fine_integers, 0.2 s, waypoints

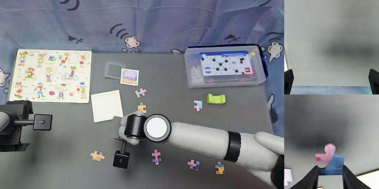R 301 31 54, 1 1 -100, 18 98 1, 27. L 302 331 138, 0 0 -100, -100 -4 0, 89. Camera 230 -6 743, 29 -1 -96, 1 -100 1
30073,3103,5392,2811,31218,96,2730,30194,33128,13788,-22641,21750,-6,8933

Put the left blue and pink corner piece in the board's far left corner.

30715,3831,5675,2419,31261,117,2217,30183,33105,13789,-22661,21754,-18,8933
